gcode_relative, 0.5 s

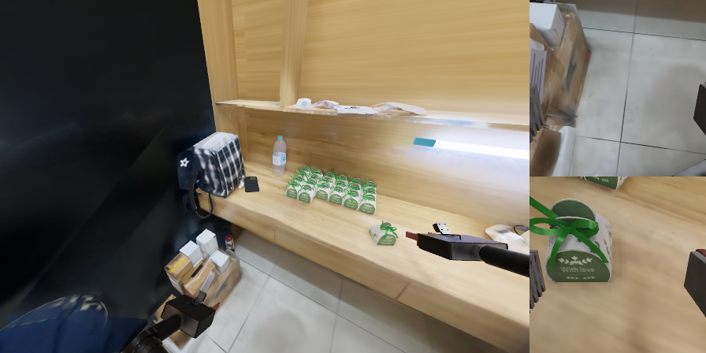R 499 -524 139, 82 -3 -57, -3 -100 0, 66. L 431 223 -161, 63 -24 -74, -36 -93 0, 70. Base. Camera 102 -1 591, 87 1 -49, 1 -100 0

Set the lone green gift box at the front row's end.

T1 G91 G1 X-18.0 Y40.3 Z1.3 A-0.2 B0.2 C0.7 S70.0
